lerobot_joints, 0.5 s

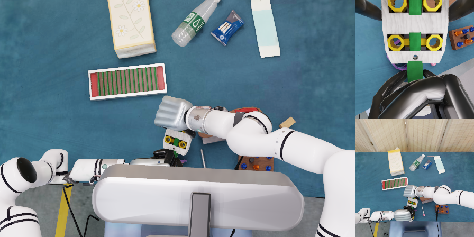R joints 89 -67 16 -89 -40 -9 -40, 357 -1 164, -49 -14 -86, 33 88 -33, 73, tips -28 90 127, -40 148 140, -43 79 92, -54 79 74, -68 84 61. L joints -57 -97 17 -63 120 86 46, 284 19 135, 20 -42 -89, -33 -88 34, 22, tips 29 96 116, 53 118 134, 49 78 87, 63 78 74, 72 83 55. Camera 209 1 1117, 19 1 -98, 3 -100 0
{"right_j1.pos": 88.6, "right_j2.pos": -67.5, "right_j3.pos": 16.1, "right_j4.pos": -88.7, "right_j5.pos": -39.8, "right_j6.pos": -9.1, "right_j7.pos": -39.5, "right_grip.pos": 71, "right_thumb_x.pos": -28.1, "right_thumb_y.pos": 90.1, "right_thumb_z.pos": 127.3, "right_index_x.pos": -40.3, "right_index_y.pos": 148.1, "right_index_z.pos": 140.1, "right_middle_x.pos": -42.7, "right_middle_y.pos": 79.3, "right_middle_z.pos": 92.4, "right_ring_x.pos": -54.3, "right_ring_y.pos": 78.9, "right_ring_z.pos": 74.1, "right_little_x.pos": -68.4, "right_little_y.pos": 84.2, "right_little_z.pos": 61.4, "left_j1.pos": -57.0, "left_j2.pos": -97.2, "left_j3.pos": 17.4, "left_j4.pos": -62.6, "left_j5.pos": 120.2, "left_j6.pos": 86.0, "left_j7.pos": 45.7, "left_grip.pos": 22, "left_thumb_x.pos": 29.3, "left_thumb_y.pos": 96.4, "left_thumb_z.pos": 115.8, "left_index_x.pos": 53.2, "left_index_y.pos": 117.7, "left_index_z.pos": 134.2, "left_middle_x.pos": 49.4, "left_middle_y.pos": 78.0, "left_middle_z.pos": 86.6, "left_ring_x.pos": 63.3, "left_ring_y.pos": 78.2, "left_ring_z.pos": 73.9, "left_little_x.pos": 72.2, "left_little_y.pos": 83.5, "left_little_z.pos": 54.6}

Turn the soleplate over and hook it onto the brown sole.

{"right_j1.pos": 88.6, "right_j2.pos": -67.4, "right_j3.pos": 16.0, "right_j4.pos": -88.7, "right_j5.pos": -39.7, "right_j6.pos": -9.1, "right_j7.pos": -39.5, "right_grip.pos": 51, "right_thumb_x.pos": -28.3, "right_thumb_y.pos": 89.3, "right_thumb_z.pos": 128.0, "right_index_x.pos": -40.4, "right_index_y.pos": 147.6, "right_index_z.pos": 140.1, "right_middle_x.pos": -42.7, "right_middle_y.pos": 79.3, "right_middle_z.pos": 92.4, "right_ring_x.pos": -54.2, "right_ring_y.pos": 78.9, "right_ring_z.pos": 74.1, "right_little_x.pos": -68.4, "right_little_y.pos": 84.2, "right_little_z.pos": 61.4, "left_j1.pos": -56.9, "left_j2.pos": -97.3, "left_j3.pos": 17.3, "left_j4.pos": -62.7, "left_j5.pos": 119.9, "left_j6.pos": 85.7, "left_j7.pos": 45.9, "left_grip.pos": 0, "left_thumb_x.pos": 29.3, "left_thumb_y.pos": 96.4, "left_thumb_z.pos": 115.8, "left_index_x.pos": 53.2, "left_index_y.pos": 117.7, "left_index_z.pos": 134.2, "left_middle_x.pos": 49.4, "left_middle_y.pos": 78.0, "left_middle_z.pos": 86.6, "left_ring_x.pos": 63.2, "left_ring_y.pos": 78.2, "left_ring_z.pos": 73.8, "left_little_x.pos": 72.2, "left_little_y.pos": 83.5, "left_little_z.pos": 54.6}
